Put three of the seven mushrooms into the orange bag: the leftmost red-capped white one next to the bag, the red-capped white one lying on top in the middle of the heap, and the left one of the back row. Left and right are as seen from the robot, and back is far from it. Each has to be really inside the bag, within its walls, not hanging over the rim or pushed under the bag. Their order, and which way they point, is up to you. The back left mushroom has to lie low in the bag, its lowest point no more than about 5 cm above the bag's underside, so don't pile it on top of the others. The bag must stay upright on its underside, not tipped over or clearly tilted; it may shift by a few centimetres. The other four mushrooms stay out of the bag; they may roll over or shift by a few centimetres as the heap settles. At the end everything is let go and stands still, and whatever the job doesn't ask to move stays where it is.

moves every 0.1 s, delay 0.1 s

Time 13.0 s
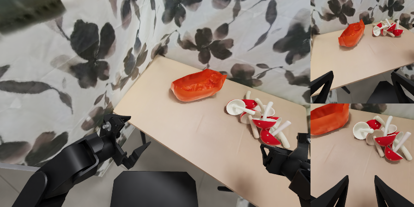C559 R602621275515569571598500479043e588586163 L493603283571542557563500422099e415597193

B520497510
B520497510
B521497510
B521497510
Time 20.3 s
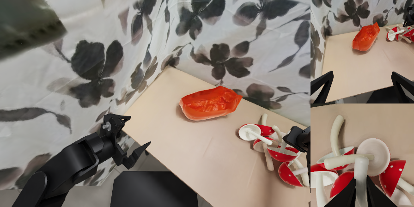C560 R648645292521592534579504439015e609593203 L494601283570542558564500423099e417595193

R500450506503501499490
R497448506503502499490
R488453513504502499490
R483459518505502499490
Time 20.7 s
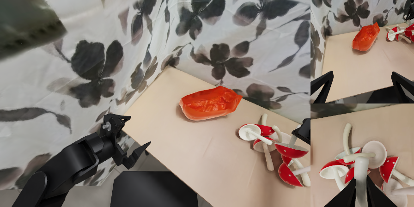C560 R646630292521592533577505437015e610592204 L494601283570542558564500423099e417595193

R468472527505502500490e502503519
R454479536505501500490e499506528
R442490540503498501490
R440493544505500502490
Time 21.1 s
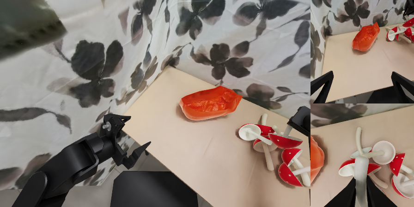C560 R635621300524591533574505433015e610594210 L494601283570542558564500423099e417595193

R432500544504501505490
R430502542503501505490e472515545
R436500542504502504490e474510546
R438500541503501503490
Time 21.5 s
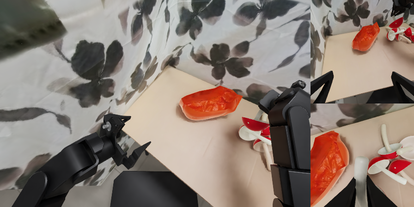C560 R612620316523590537571510431015e600600227 L494601283570542558564500423099e417595193

R436506540501502505490
R434507540501502505490
R436505540501502504490
R436505539500502504490
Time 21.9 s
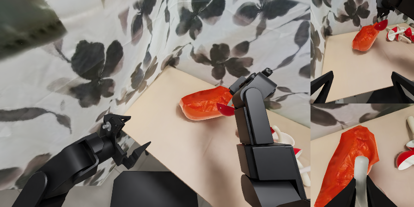C560 R589621331521590539568515428015e586603244 L494601283570542558564500423099e417595193

R443505535500502504490
R450505531500501503490
R466504520
R475503514499501502490
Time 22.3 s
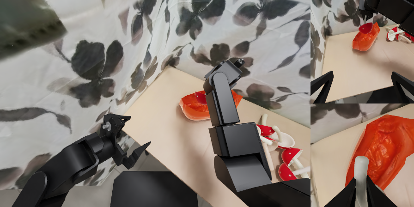C560 R569623344519590540566518427015e571602256 L494601283570542558564500423099e417595193

R488501507
R493500504
R497499502
R497499502
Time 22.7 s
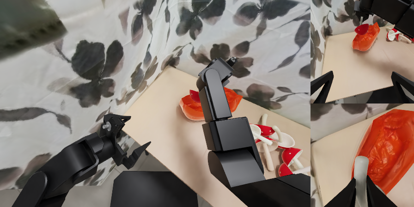C560 R566623346519590539565518426015e567601259 L494601283570542558564500423099e417595193

R497499502
R497499502
R497499502
R498499502
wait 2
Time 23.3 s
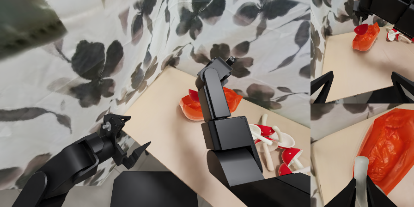C560 R565623346518590539565519426015e567601260 L494601283570542558564500423099e417595193

hold
R502515502498493502490
R504529503496486504490
R511540499495487503490
R519543496495491501490
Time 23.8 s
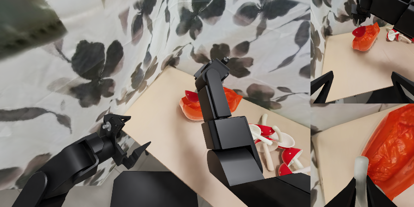C560 R560628350507591541574523436015e567601259 L494601283570542558564500423099e417595193

R519534492495495500490
R513537489495499499490
R510539492
R507542491496501500490
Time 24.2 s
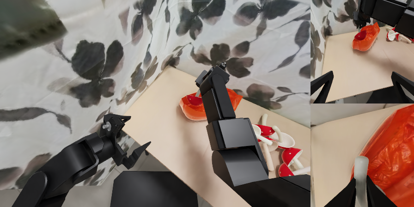C560 R564638351504591540578522441015e570601258 L494601283570542558564500423099e417595193

R506539489496501500490
R505533489497500500490
R501528489497500501490
R500524489497500501490
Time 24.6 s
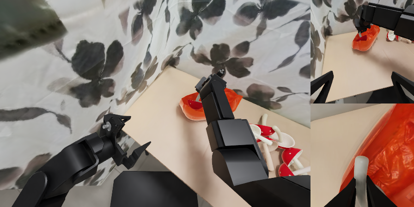C560 R567649351506592539578521441015e570602258 L494601283570542558564500423099e417595193

R499521490e504501497
R499515491e505501497
R503513491
R504513493
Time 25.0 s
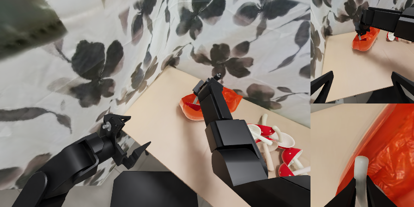C560 R565653351504592539577522441015e570602258 L494601283570542558564500423099e417595193

R504515493
R504515492
R504513494
R504509494499501500522
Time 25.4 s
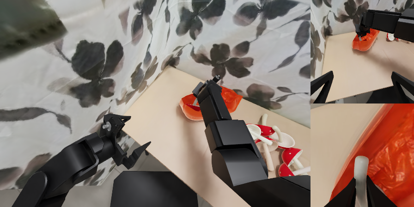C560 R565656350505592538578521441015e570602258 L494601283570542558564500423099e417595193

R505507494498501500522
R504505495499500500519
R504505496
R504505494
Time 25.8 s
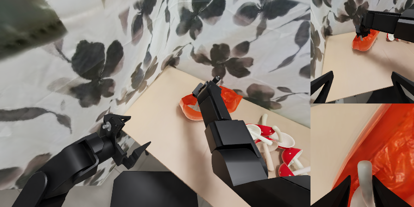C560 R566657350505592538578520441036e570602258 L494601283570542558564500423099e417595193

R504505495
R503504496
R502504496
R501504496
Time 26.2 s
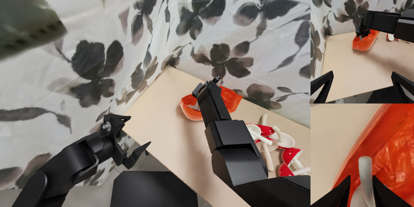C560 R565658350505592538578521441036e570602258 L494601283570542558564500423099e417595193

R501503497
R501502498
hold
hold
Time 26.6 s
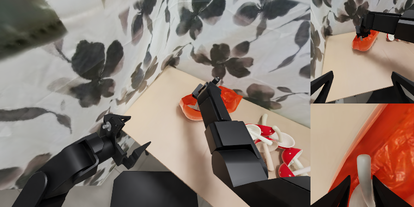C560 R565658349504593537578520441036e570602257 L494601283570542558564500423099e417595193

R500487499
R500473500
R506455500
R511444500504500498500
R521451493503494494506
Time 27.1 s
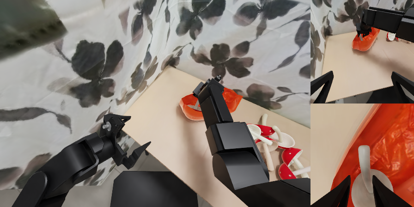C560 R565650346502594533577519439036e572602255 L494601283570542558564500423099e417595193

R522462488501487490506
R529475478498480486500
R531481472497476484500
R538487466497476483500
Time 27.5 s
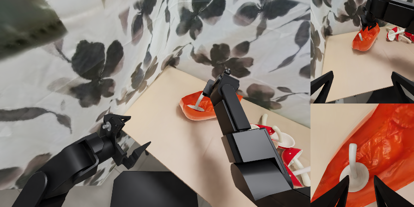C560 R573639338507595530589507456041e586601250 L494601283570542558564500423099e417595193

R538491463496475483500
R537494461495475484500e560475470
R535494461495475484500e559469472
R537492461495474483500
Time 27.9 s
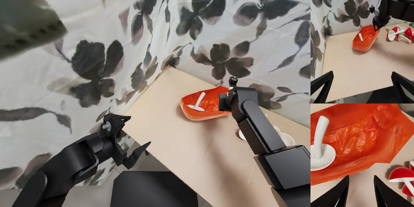C560 R588639323518595526598484489041e607594238 L494601283570542558564500423099e417595193

R534494461495475484500
R533495460495475485500
R533496460494474484500
R535495460494475484500
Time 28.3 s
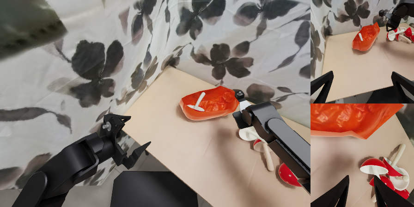C560 R603639307530592526590464524041e626580227 L494601283570542558564500423099e417595193

R534495460494475484500
R529496463494477486500e530452489
R524497468494480488500
R515496479496485491500
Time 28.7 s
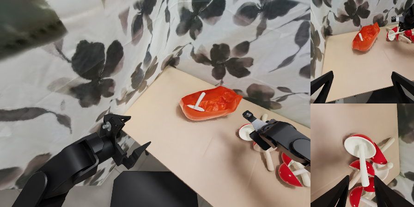C560 R617638292539587529569451553041e639563220 L494601283570542558564500423099e417595193

R509497485497490495500
R500497493499494498500
R499496497500497499500
R496497501
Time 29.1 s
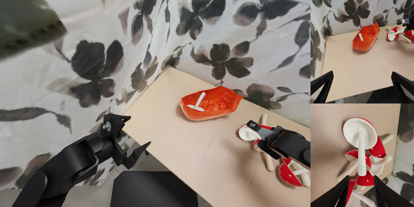C560 R621638287542586530560449562041e642556219 L494601283570542558564500423099e417595193

R496497500
R497497500
R497497500
R498498500
hold
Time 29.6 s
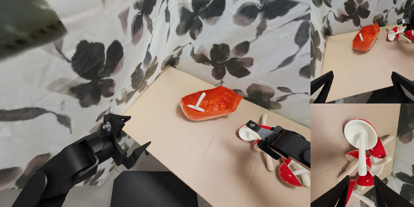C560 R621638287541586531559449563041e642556219 L494601283570542558564500423099e417595193

hold
hold
hold
hold
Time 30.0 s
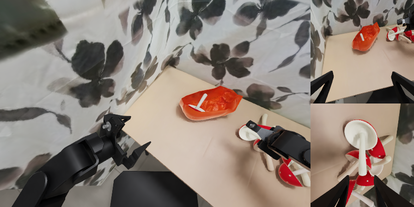C560 R620638287541586531559449563041e642556219 L494601283570542558564500423099e417595193

R505510504500498499500
R509518508499497499500
R513521507
R515517511500502498500
